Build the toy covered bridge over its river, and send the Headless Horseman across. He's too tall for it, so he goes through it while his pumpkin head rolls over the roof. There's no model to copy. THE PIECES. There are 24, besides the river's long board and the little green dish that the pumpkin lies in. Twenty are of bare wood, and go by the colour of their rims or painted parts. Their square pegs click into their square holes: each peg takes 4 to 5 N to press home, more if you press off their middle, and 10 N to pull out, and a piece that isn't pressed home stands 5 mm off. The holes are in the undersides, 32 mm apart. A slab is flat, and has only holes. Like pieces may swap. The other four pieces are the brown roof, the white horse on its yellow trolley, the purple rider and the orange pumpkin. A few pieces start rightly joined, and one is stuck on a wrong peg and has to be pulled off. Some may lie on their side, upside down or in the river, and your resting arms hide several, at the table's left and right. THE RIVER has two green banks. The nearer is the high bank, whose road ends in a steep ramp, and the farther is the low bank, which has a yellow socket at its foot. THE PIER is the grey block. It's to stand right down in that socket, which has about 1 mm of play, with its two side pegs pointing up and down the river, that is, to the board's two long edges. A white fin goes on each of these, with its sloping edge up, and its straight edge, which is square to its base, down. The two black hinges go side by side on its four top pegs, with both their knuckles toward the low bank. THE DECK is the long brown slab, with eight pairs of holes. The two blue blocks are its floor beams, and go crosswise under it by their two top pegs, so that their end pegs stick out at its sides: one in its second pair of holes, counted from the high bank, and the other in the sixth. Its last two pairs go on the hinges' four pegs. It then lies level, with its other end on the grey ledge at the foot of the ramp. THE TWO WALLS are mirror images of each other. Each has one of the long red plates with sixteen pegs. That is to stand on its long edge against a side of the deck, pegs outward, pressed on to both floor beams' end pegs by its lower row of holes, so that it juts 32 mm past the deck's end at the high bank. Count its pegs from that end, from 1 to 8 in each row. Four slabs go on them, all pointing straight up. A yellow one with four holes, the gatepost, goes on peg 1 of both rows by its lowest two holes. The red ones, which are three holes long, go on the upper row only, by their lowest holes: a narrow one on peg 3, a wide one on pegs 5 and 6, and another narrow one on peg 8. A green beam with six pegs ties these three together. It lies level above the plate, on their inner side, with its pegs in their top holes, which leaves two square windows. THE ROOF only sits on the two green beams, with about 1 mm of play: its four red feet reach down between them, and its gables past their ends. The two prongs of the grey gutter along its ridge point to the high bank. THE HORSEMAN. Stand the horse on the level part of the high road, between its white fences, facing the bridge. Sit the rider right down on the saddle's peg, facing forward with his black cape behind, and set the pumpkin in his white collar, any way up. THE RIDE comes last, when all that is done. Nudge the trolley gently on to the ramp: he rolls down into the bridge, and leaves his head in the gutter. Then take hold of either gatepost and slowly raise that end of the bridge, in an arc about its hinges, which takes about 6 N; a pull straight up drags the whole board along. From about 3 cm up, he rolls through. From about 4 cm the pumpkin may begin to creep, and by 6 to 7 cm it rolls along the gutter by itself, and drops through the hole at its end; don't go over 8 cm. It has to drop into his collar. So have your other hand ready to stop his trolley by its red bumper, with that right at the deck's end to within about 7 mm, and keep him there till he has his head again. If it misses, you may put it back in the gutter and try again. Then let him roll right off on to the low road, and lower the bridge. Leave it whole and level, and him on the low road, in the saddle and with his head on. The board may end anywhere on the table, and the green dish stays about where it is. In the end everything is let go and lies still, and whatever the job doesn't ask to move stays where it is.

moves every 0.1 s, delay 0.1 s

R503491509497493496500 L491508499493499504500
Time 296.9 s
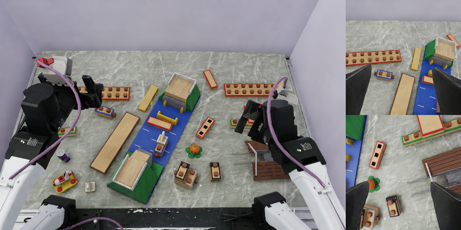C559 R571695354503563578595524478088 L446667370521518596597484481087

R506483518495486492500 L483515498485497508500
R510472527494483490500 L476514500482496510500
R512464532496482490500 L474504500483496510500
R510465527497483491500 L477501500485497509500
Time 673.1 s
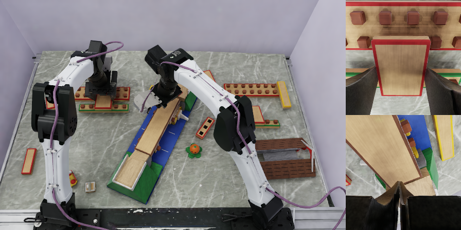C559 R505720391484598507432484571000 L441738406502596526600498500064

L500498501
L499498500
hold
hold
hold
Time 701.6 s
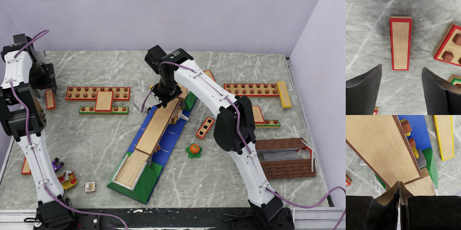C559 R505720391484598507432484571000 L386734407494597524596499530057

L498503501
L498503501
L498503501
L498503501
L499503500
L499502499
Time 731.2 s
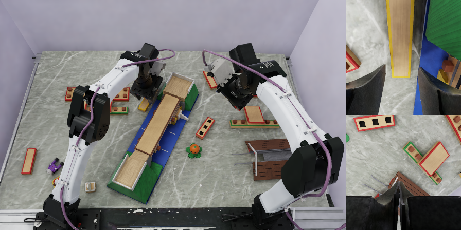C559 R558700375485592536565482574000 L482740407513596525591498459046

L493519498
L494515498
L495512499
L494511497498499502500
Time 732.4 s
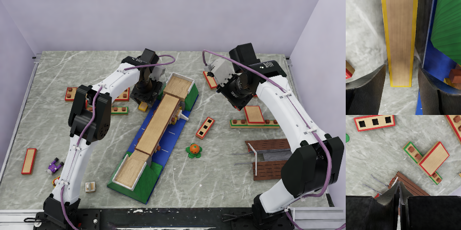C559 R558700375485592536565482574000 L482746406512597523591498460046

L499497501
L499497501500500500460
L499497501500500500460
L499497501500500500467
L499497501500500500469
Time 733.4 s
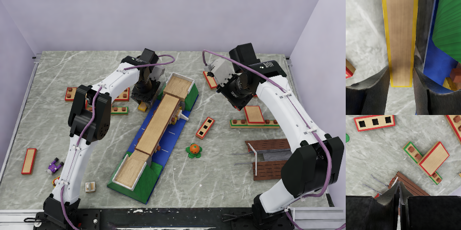C559 R558700375485592536565482574000 L481746405511597522592498460032

L501498502
L502499502
L502501501
hold
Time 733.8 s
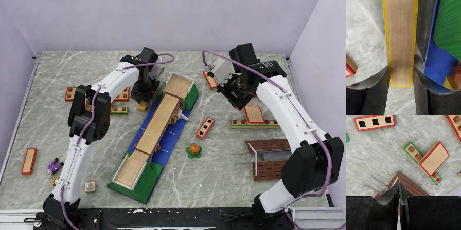C559 R558700375485592536565482574000 L481745406511597522592498460032

hold
hold
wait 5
L498486497499500501490
L495473493497500501490
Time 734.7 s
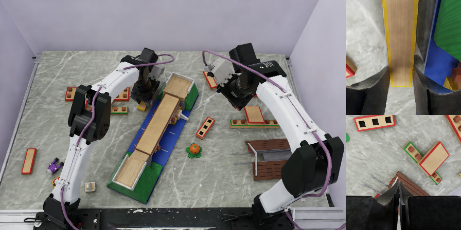C559 R558700375485592536565482574000 L481745406511597522592498460032

L481458492498498501490
L468449491498496501490
L450447489498493501490
L439438492501492500490
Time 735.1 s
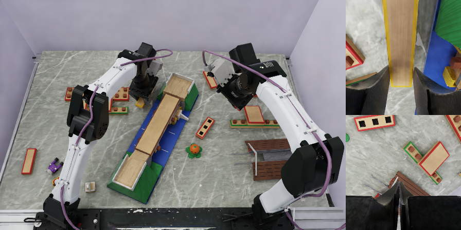C559 R558700375485592535565483574000 L475738405509598520593498464032

L454445495503495499490
L459456492503496500490
L464472488501497500490
L461481485499497501490
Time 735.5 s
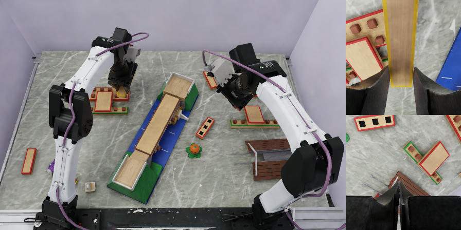C559 R558700375485592535565483574000 L460725408509596526596499473032

L469484486
L463481491501497500490
L460481491502497500490
L455483490502496500490
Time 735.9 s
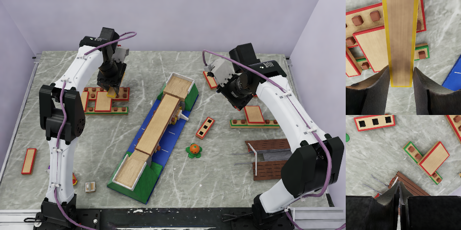C559 R558700375485592535565483574000 L450725406507597523597499478032

L466483492502498500490
L465485494503497500490
L465488494504497500490
L460490493504497500490
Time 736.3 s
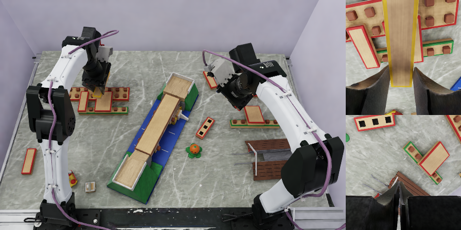C559 R558700375485592535565483574000 L437724404505597523599499484032

L469488494504498500490
L465489497505497500490
L464493497505497500490
L461497495504497500490
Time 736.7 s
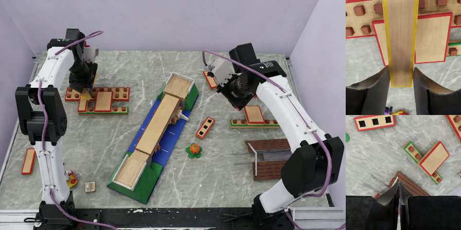C559 R558700375485592535565483574000 L426726404503597524600499490032

L470495496504498500490
L468498497504497500490
L470502497504497500490
L471505496504498500490
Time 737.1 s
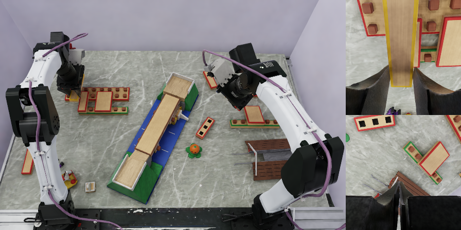C559 R558700375485592535565483574000 L414729403502597525600499497032

L475505496504498500490
L482500498504500501490
L489501497503500500490
L494502496
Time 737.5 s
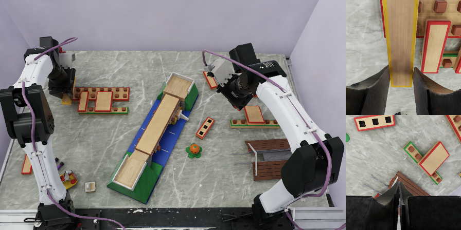C559 R558700375485592535565483574000 L407732402500596527600499501032

L496506493500501500490
L497506491
L497505493500501500490
L496506492
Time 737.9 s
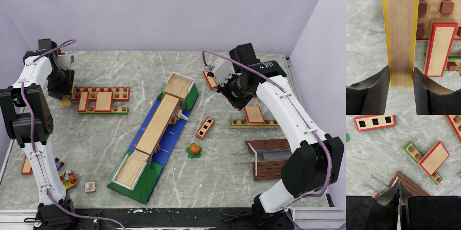C559 R558700375485592535565483574000 L406735402501597526600499500032

L495505492499500500490
L495505492
L496504493
L497504493
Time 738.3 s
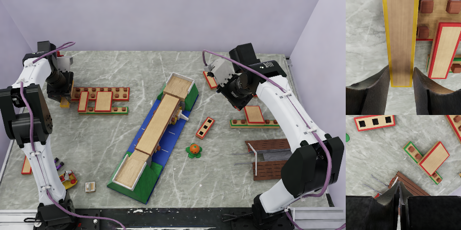C559 R558700375485592535565483574000 L405736401500597526600499502032

L498503493
L499502493
L500502493
L500503493
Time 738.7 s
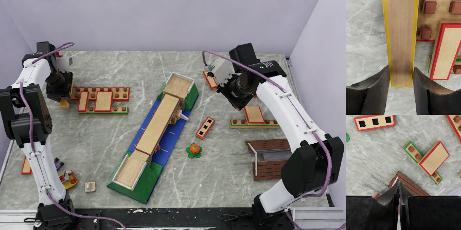C559 R558700375485592535565483574000 L405736401500596526600499502032

L500502493
L500501493
L499498497
L500495499
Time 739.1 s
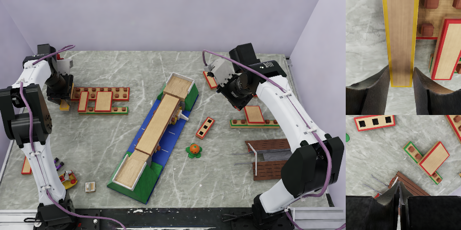C559 R558700375485592535565483574000 L405739399501597524600499501032

L500493502
L501493502
L500493502
L500494501
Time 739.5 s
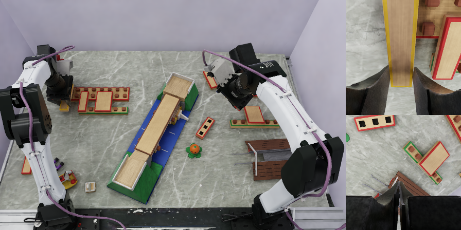C559 R558700375485592535565483574000 L405738399501597524600499500032

L500495501
L500498501
hold
hold
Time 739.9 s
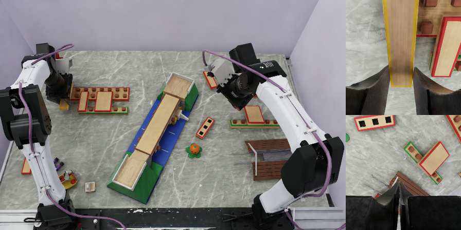C559 R558700375485592535565483574000 L405737399501597526600499500032

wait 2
L500503500
L500505500500499499490
L500506500
L501507500
L500507499
L501506498
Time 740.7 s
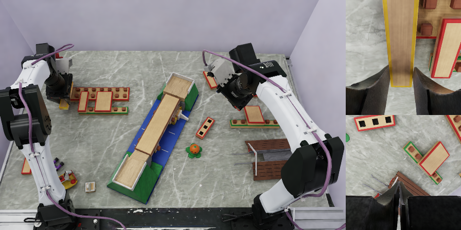C559 R558700375485592535565483574000 L405737400501596527600499500032

L500506498
L501506498
L500506498
L500505498
L500504499
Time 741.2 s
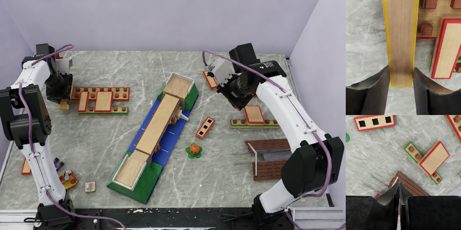C559 R558700375485592535565483574000 L405737400501596527600499500032

L500504499
L500504499
L501504499
L500503499
L500503499
L500503499
L500503499
L501503500
L501502500
L500502500
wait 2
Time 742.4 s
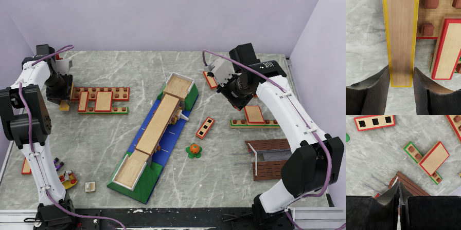C559 R558700375485592535565483574000 L405738399501597526600498501032

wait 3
L500500501
L500501501
L500502501
L500502501
L500503501
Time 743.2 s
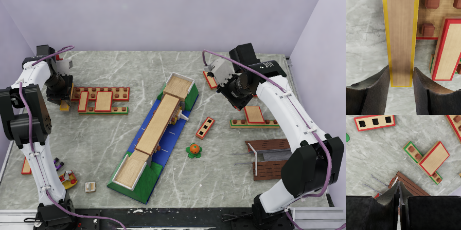C559 R558700375485592535565483574000 L405739399501597525600498501032

L500503501
L501504500
L501505499
L501505499
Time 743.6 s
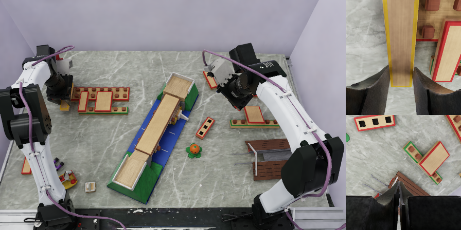C559 R558700375485592535565483574000 L404739400501597526600499501032

L501503499
L501503499
L501503499
L501503499
L501503498
L501503498
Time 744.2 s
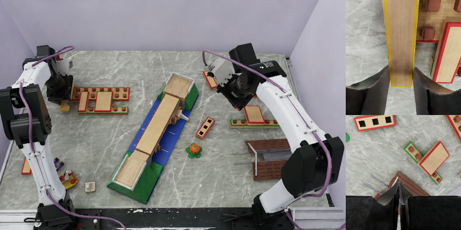C559 R558700375485592535565483574000 L404739400501596527600499501032

L501503498
L501503497
L500503497
L503502494497500499490
L505501491496500499490
L506502489495500499490
L506503487494500499490
L506503484493500499490
L507504482492500498490
L507504480491501498490
L508505478490501498490
L506504482492500498490
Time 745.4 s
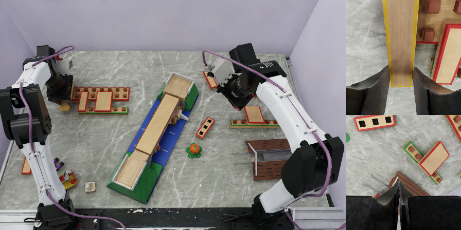C559 R558700375485592535565483574000 L404739400501596527600499502032

L504504486494500499490
L503504488495500499490
L502504491497500500490
L500504492497499500490
L500504494498499500490
L500503494
L500503494
L500503494
L500503494
L501503494
L501503494
L501503494
L500503494
L500503494
L500503494
L500499497
L500495500499500500490
L502495498498500500490
L504494496496501501490
L503494496496501501490
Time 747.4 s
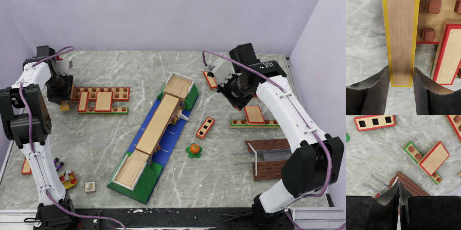C559 R558700375485592535565483574000 L404740400501596527600499502032

L503494497496501501490
L502494498497501501490
L502494499
L502495500
